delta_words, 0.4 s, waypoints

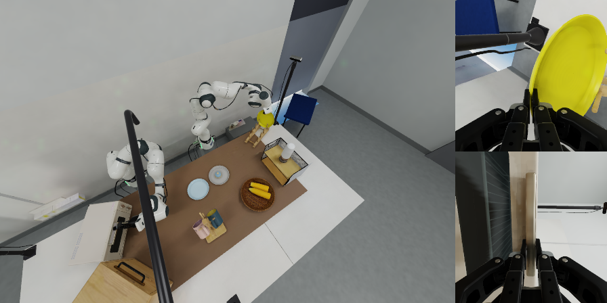R -759 1107 115, -95 7 -30, -6 -100 -2, 14. L 376 1024 1125, 34 84 43, -50 55 -67, 5. Camera 1283, -2 84 54, 100 2 0

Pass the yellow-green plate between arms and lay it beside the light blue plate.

R left 15 down 6 away 24 tipaway 1 cw 3 tipright 1 close 14 L right 4 up 64 away 8 tipleft 1 close 5
